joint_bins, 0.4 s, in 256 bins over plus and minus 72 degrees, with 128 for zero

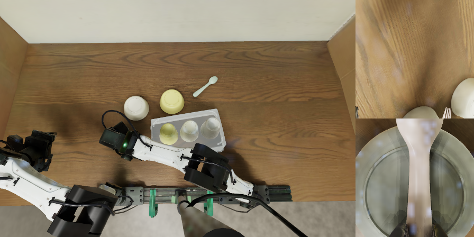R joints 70 127 102 -47 10 27, 205 203 68, 25 20 -95, 65 -76 1, 16. L joints 65 73 67 -68 28 -10, 175 448 214, 51 2 -86, 83 -29 48, 78. Camera 33 15 910, 32 0 -95, -1 -100 0

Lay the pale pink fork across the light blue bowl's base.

128 128 127 130 128 128 117 128 128 128 128 128 128 219
